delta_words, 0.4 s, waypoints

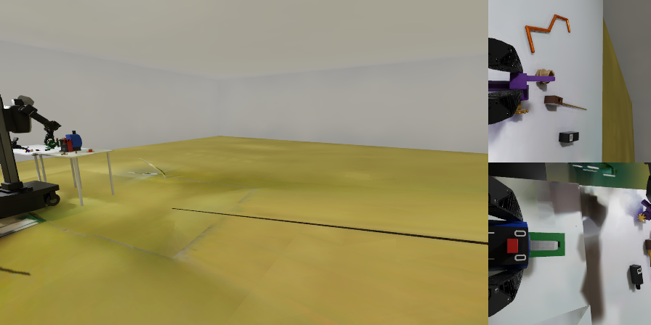R -2850 447 3340, -43 87 25, 48 -2 88, 62. L -3287 533 3426, 1 39 92, 99 10 -5, 22. Camera 562, 0 21 98, 100 0 0

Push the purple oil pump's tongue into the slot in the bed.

R right 0 tipaway 0 close 41 L right 2 up 6 near 1 tipaway 0 close 22
